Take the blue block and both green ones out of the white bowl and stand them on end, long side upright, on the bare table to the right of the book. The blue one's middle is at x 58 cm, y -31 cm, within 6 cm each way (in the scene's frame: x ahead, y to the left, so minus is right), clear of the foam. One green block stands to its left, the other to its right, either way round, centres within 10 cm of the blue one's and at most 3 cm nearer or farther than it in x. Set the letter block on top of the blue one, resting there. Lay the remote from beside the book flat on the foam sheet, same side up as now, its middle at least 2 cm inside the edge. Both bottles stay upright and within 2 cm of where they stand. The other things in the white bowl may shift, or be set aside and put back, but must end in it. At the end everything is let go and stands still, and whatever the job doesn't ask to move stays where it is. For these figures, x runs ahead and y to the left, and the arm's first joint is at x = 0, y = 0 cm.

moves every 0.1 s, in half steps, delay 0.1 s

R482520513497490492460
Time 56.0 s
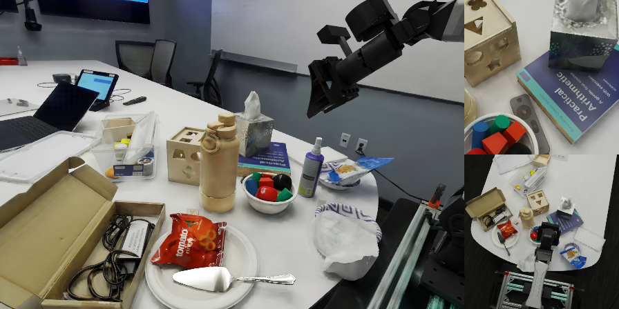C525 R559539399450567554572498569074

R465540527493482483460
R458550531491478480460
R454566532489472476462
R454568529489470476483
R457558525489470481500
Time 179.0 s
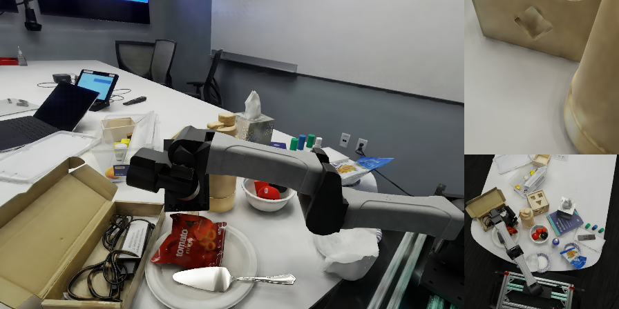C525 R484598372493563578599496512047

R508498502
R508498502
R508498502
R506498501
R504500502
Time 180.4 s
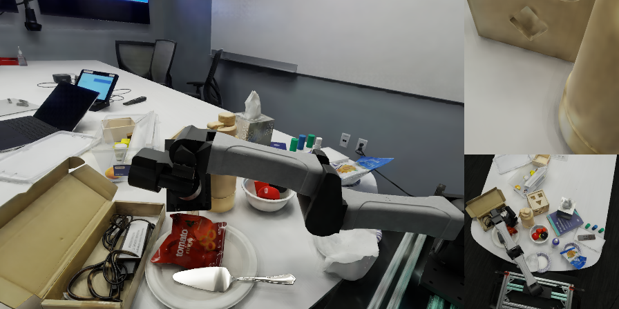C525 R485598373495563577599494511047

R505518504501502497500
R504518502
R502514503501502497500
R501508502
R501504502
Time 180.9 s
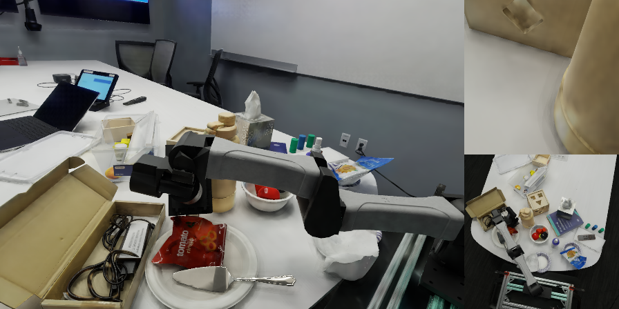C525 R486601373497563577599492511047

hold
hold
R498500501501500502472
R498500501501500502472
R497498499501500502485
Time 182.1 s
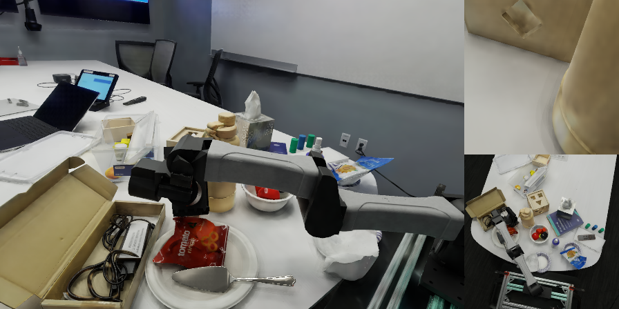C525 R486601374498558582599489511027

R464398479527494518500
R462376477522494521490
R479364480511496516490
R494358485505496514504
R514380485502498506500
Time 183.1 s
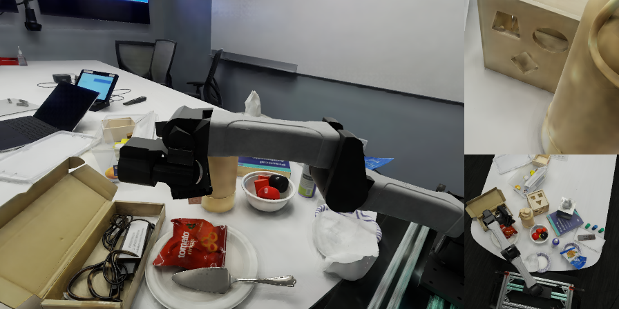C525 R491583368498551586597478515027

R512450482493496515500
R473440482493496532500
R483454483493496525490
R496466481493496515490
R496470481494496512490
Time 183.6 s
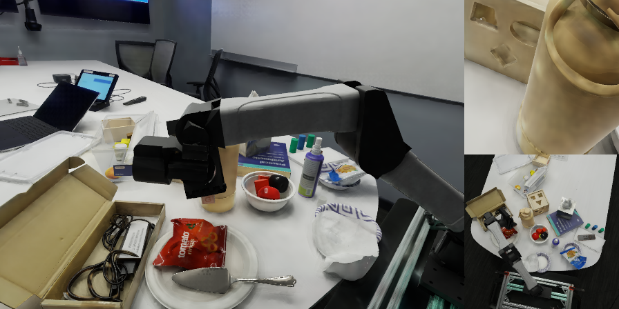C525 R495580368498553585597480515027

R493470483494496512504
R491466484494496512500
R490462485496498512500
R488460486496498512490
R489460488496498512490
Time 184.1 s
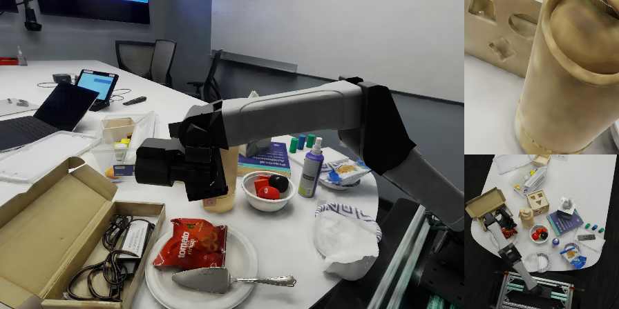C525 R496581367498554584597480516027

R489460488496498512504
R489462488498498511500
R492468491498498508500
R495482496499498506490
hold
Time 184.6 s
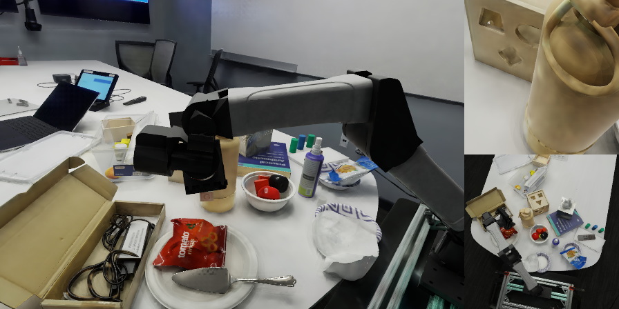C525 R494576365494554584597485517027

R504508502
R504516502499500496504
R504516502
R504512502
R502512503501500497490
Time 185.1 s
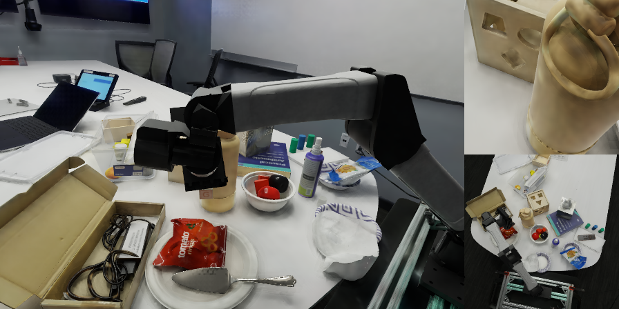C525 R494575365493555583598487517027

R502512503
R501506502501500497504
hold
hold
R498500501500500500490
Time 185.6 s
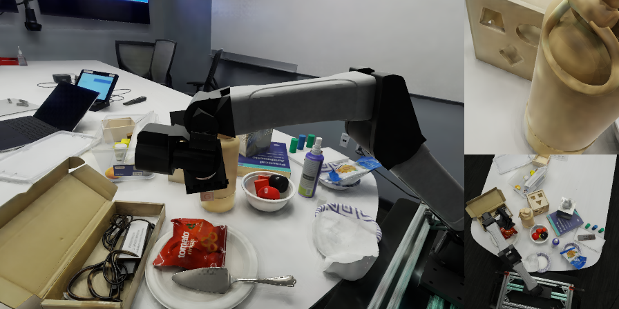C525 R495576365493555583597485518027

R537472497499502498490
R574446490497502495490
R595432497495502493504
R591418508496504501500
R580422513493504505500
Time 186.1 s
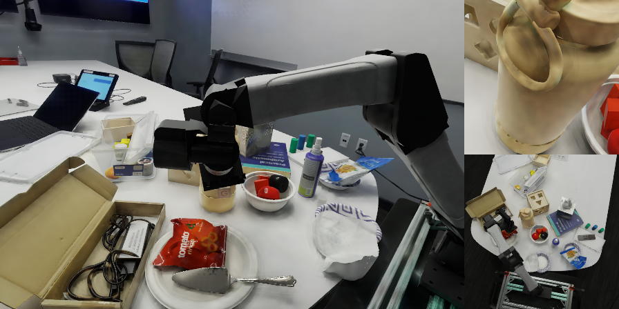C525 R506569365496556583596480518026

R558454511494504502490
R557476529492504498490
R561488543491502497504
R572488555491502497500
R550480544492500503500
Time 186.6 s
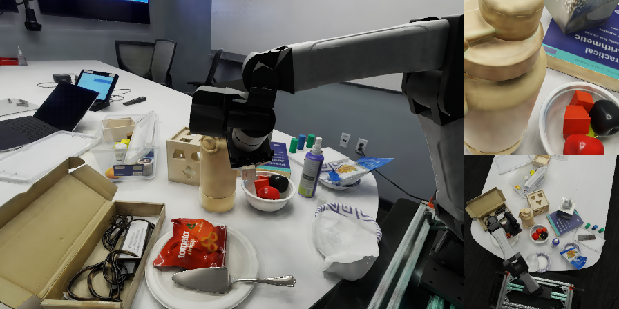C525 R518563369499560580597480516026

R536476545493498507490
R534484549491498508490
R544492557489498505504
R536492548491498504500
R532492553492498506500
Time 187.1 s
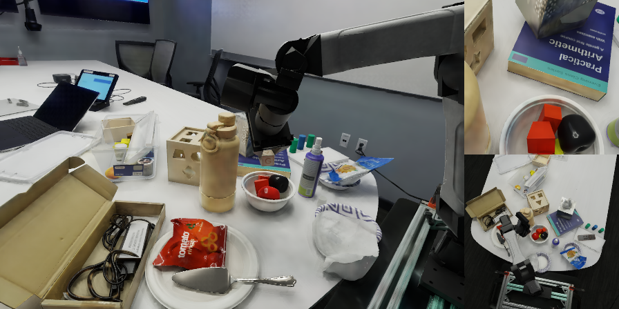C525 R529560381501564577597482514026

R532494553492496506490
R539498560489494505490
R531496549491496504504
R530494554492496506500
R530496554492494506500
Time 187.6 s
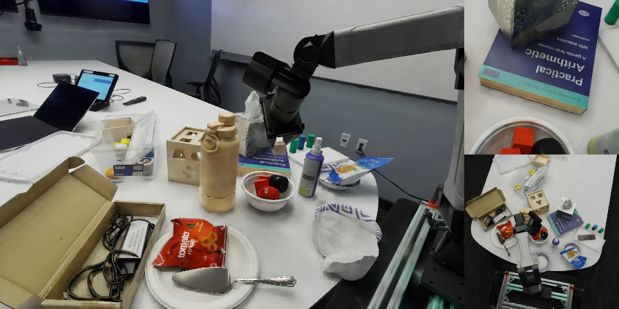C525 R537559394501569572598484513027

R538500562491494504490
R531498552492496503490
R529498553493494505504
R530498554493494505500
R536498563492494506500
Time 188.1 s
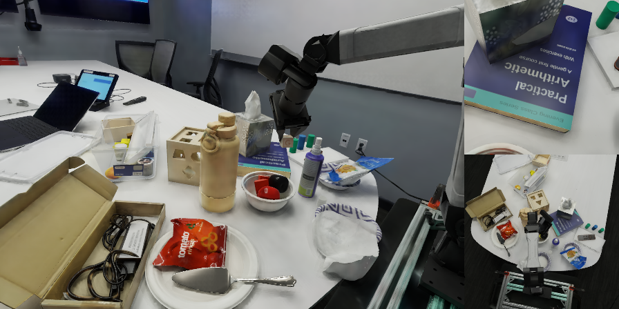C525 R544560406500574568598486515027

R531498552495496506490
R532498553496494505490
R529498556496492505504
R533498565495492506500
R528498554496496505500
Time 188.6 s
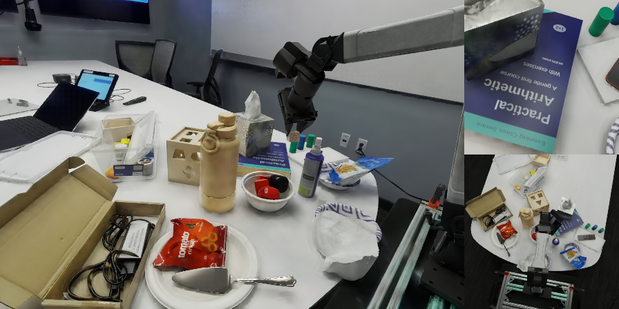C525 R553561418499577564598489515027

R527498559498496504490
R521502566499494503490
R522508575498492504504
R520510561499494503500
R525508565501496504500
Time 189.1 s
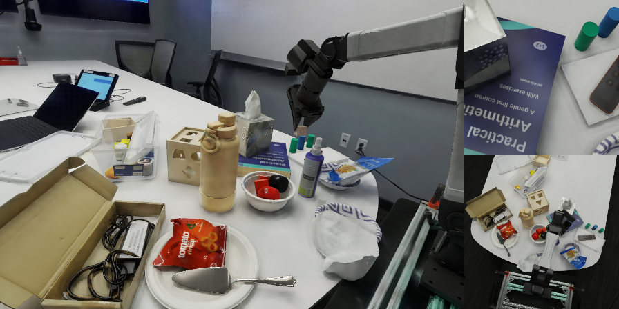C525 R560561429498578562598491515026

R525506568502494503490
R527506578503494505490
R521506566503494505504
R527508567505494504500
R526510569507492503500
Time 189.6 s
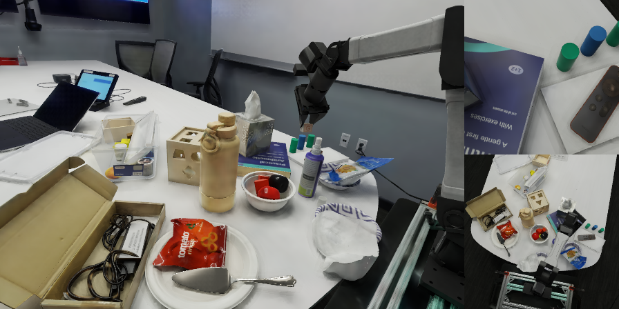C525 R569562442496578562599493515026

R529510580509492503490
R521508566508494504490
R526508569511494505504
R527508574513494505500
R530510586518492505500
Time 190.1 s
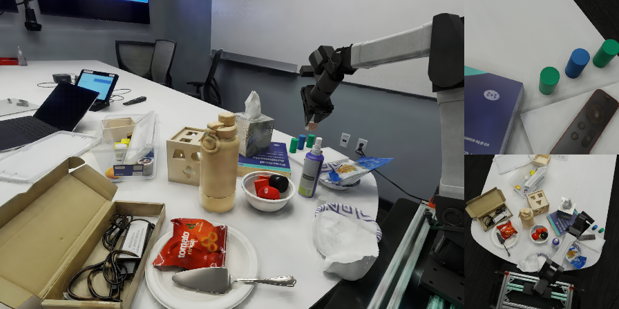C525 R575564453493576565598494517026

R522510570514494503490
R526510572517494503490
R526508577518494505504
R529506584521492505500
R524506573517494503500
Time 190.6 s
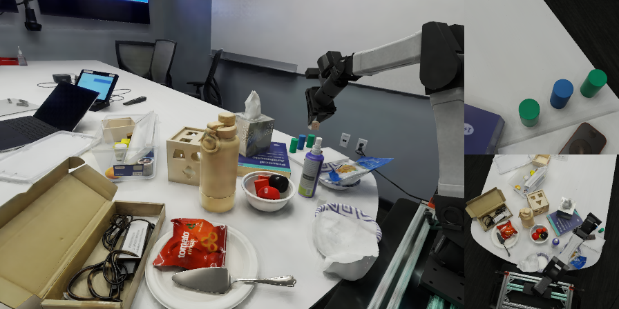C525 R582567465490571570598495519026

R520512564514494503500
R508514553511494502490
R501518548509496503490
R500518542508496502504
R501516536507496503500
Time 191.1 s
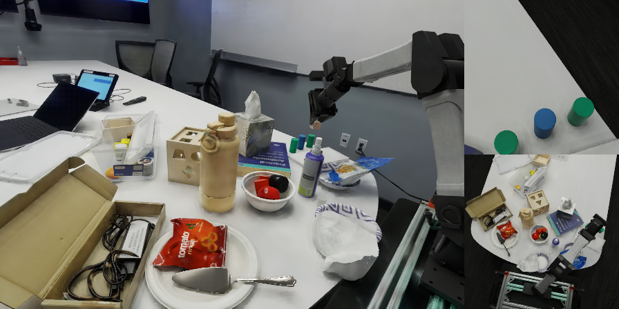C525 R586571476488566574598495521026

R503512532507498503500
R507510532507500503500
R508510529506500501490
R505512528
R504514527506500501504
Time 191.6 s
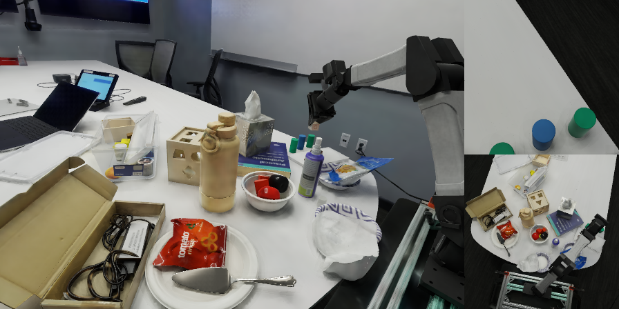C525 R587572479486565575598496522026

R505512521
R504510517
R504510512
R502512511500500500490
R501512509
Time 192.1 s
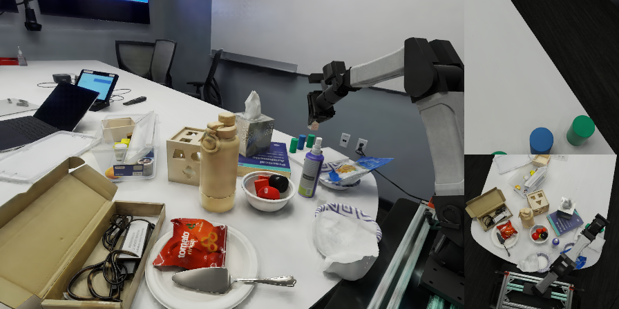C525 R587573481486563576597495522027

R503512508500500500504
R502510506
R503504505
R501500504
R499498503503500501490
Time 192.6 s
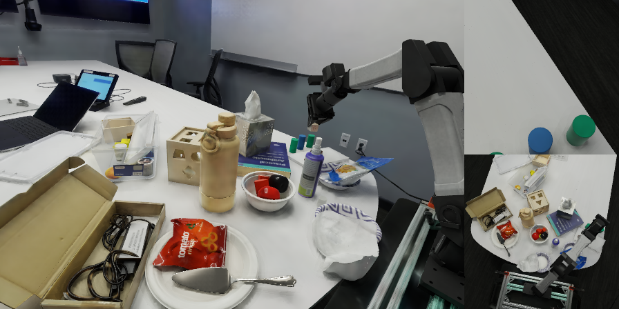C525 R587574482486564576597495522027

hold
R498498501500500500504
hold
R501502497
R501502497
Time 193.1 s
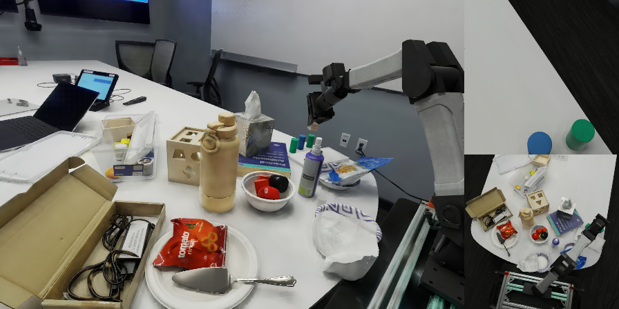C525 R587574482486563577597495522026

R495508525497500499490
R492512552
R493514556497500499504
R496530539
R499538523492500498500
R501540519492500498500
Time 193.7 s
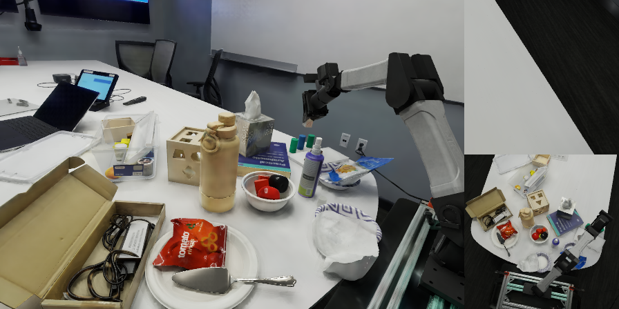C525 R585575494485560578597496522026

R501536512492500498490
R501532504492500498490
R503528501494500499504
R503526498
R502526499
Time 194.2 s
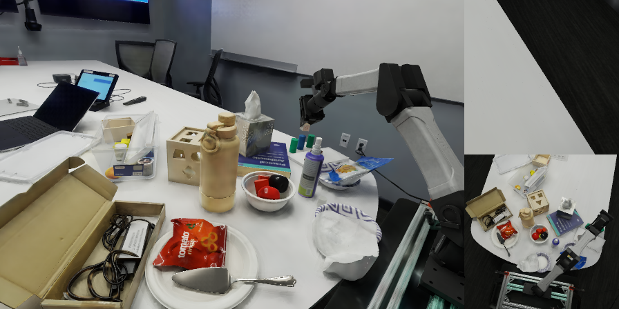C525 R584580497485562577597496522026

R503526501
R501530502497500499490
R502526503
R502518503500500500504
R502510503
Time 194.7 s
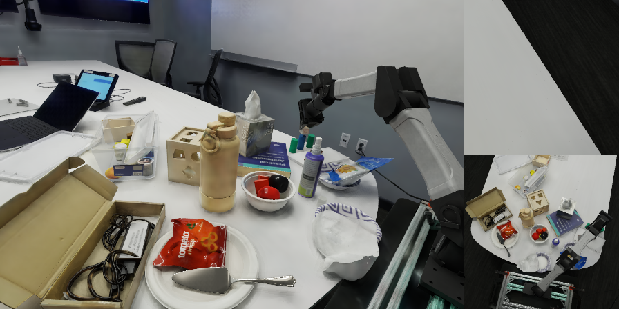C525 R584584496486564576597496522026

R502504503
R501504502
R503506501500500500490
R503506501
R502508499497500499504
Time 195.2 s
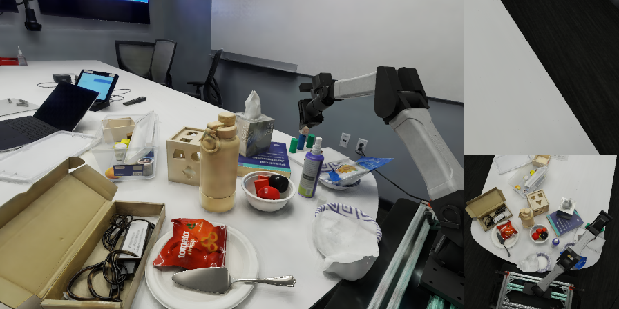C525 R584584497485563577597496522026

R501508497
R501508497
R499504498
R499500498500500500490
hold
